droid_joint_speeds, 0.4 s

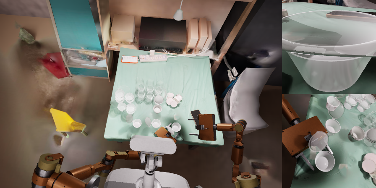R joints 151 -62 -71 -106 76 102 -76, 386 -267 270, 12 77 -63, 94 12 32, 83. L joints 11 111 1 -22 -101 -45 43, 432 -205 17, 74 -65 -15, -66 -75 -1, 84. Camera 26 39 1441, 43 3 -90, 10 -100 2

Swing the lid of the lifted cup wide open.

[0.00, 0.00, 0.00, 0.00, 0.00, 0.00, 0.00, 0.00, 0.08, -0.16, -0.10, -0.37, -0.05, -0.05, 0.29, 0.00]
